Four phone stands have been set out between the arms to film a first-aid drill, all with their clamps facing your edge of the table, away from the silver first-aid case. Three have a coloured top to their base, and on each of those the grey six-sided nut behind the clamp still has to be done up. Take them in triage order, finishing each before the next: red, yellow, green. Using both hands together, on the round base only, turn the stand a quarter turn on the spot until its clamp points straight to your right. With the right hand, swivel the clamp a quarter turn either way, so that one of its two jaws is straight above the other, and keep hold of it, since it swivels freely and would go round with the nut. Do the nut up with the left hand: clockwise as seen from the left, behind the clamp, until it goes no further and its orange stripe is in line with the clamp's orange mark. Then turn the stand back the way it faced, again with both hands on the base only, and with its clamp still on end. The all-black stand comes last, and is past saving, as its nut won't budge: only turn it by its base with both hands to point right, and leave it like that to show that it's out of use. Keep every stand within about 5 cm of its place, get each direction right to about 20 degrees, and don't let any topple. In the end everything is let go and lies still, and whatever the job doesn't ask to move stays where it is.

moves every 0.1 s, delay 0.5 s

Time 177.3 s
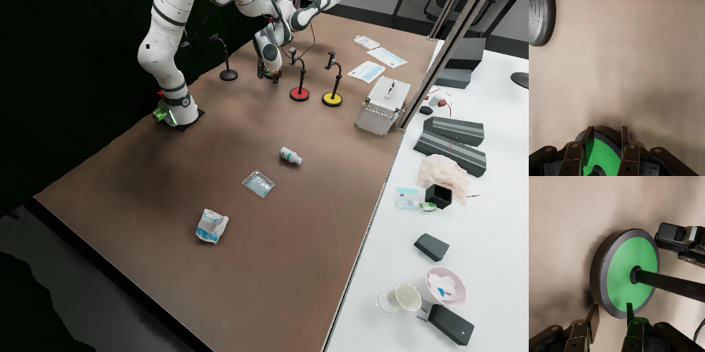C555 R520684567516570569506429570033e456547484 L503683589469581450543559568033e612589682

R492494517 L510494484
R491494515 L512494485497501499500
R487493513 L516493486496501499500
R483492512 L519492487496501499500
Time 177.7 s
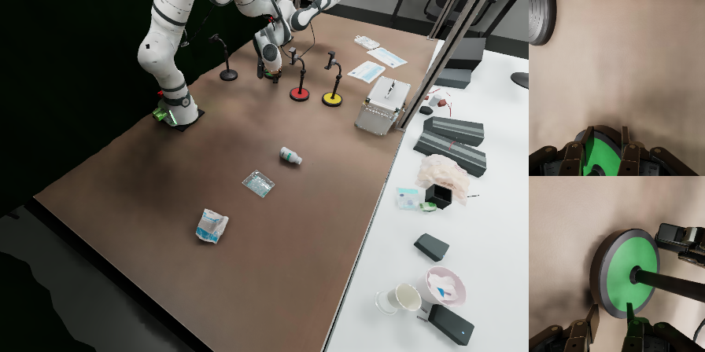C555 R520684567516570569506429570033e456547484 L503683589469581451543558569033e612588682

R480491511 L523492486496500500500
R478491512 L526492486496500500500
R476491514 L527493483496500500500
R476491517 L526493481496500500500
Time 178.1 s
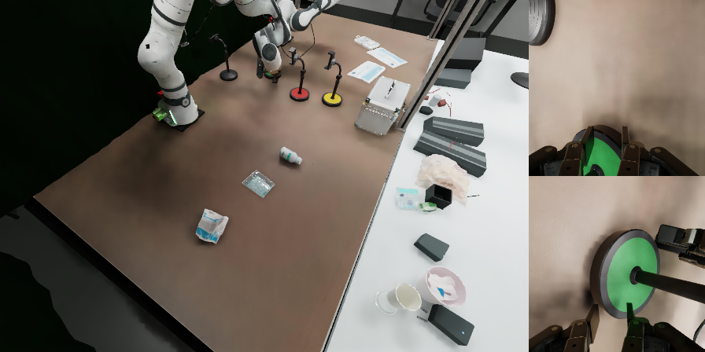C555 R520684568516570569507429570033e456547484 L503683589469582453543557570033e612587682

R476492519502498501500 L524494479496501500500
R476492521502498501500 L522495476495501500500
R477492522503498501500 L521495473495501501500
R478492523503497501500 L520496471495500501500
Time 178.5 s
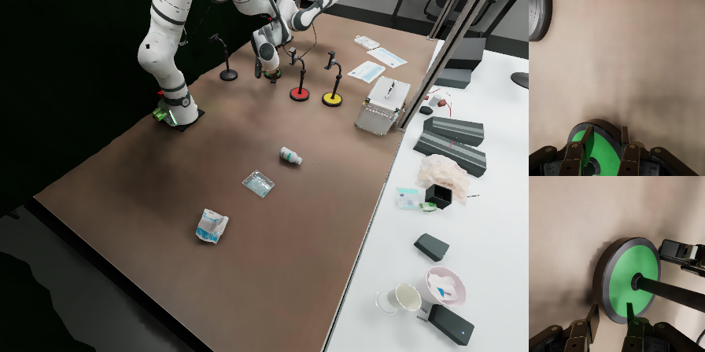C555 R517683566517571568507430571033e455545484 L506683590469583453543556570033e612585684

R479492525503497500500 L520496470495500501500
R480493527503497500500 L519496469495501501500e499499494
R481493529504497500500 L519496468496501501500e499499492
R482493532504497500500 L519496468496501501500
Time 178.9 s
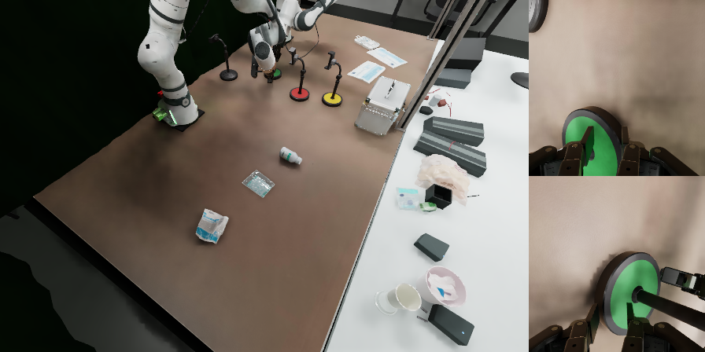C555 R512683566517572567507431572033e452543485 L511683589470583453544556571033e612583686

R484493535504497500500 L517497467495501502500
R486493537504498500500 L514497468495501502500
R490494538504498500500 L509498469496502503500
R500500500500500500500 L500500500500500500500
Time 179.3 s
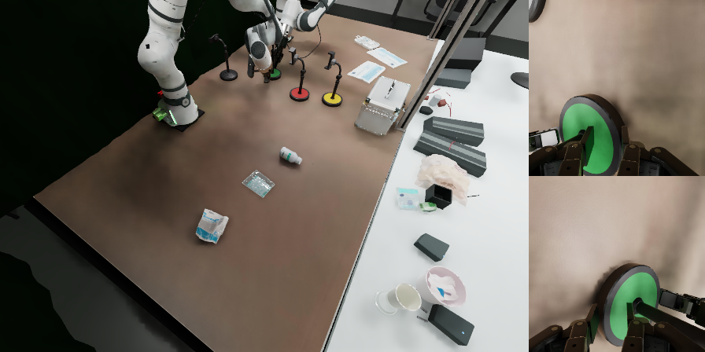C555 R507683565517572567508431572033e451542485 L515683587470583453544555571033e612581687

R500500500 L500500500
R503500497 L496500503
R503500497 L497500503
R503500497 L497500503
